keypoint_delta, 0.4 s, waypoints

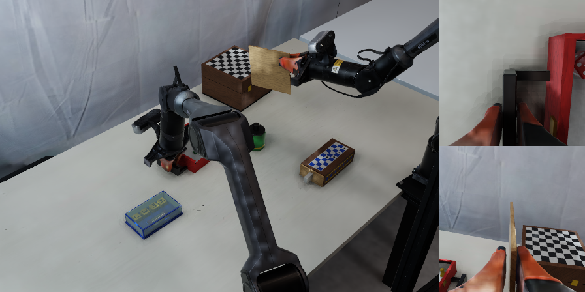R 163 638 1124, -82 11 57, 56 -5 82, 4. L -129 849 973, -13 99 10, 64 0 77, 10. Camera 870, 0 63 78, 100 0 0

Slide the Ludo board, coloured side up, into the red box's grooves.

R503499457497515488486503481 L501492498495500492508500507
